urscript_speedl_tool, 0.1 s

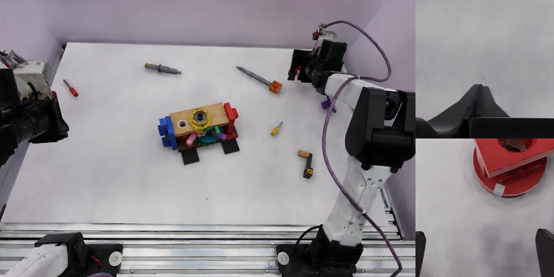R 363 641 608, 4 53 84, 100 0 -5, 77. L -322 488 279, -7 71 70, 100 0 10, 0. Camera 704, 3 89 46, 100 -3 0

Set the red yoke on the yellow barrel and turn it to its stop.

speedl(in_tool([-0.013, 0.009, 0.023, 0.00, 0.00, 0.00]), a=5) # right
rq_move(28) # right
speedl(in_tool([0.000, 0.000, 0.000, 0.00, 0.00, 0.00]), a=5) # left
rq_move(255) # left
